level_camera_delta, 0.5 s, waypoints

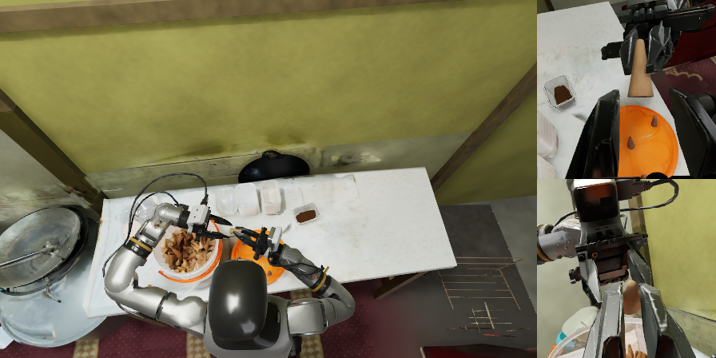R -87 801 312, -87 -35 34, 30 16 94, 10. L -118 802 315, 93 36 -12, -15 6 -99, 30. Camera 1114, 0 86 52, 100 0 0

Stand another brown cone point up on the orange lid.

R500500500500500500496 L481499505500499500501
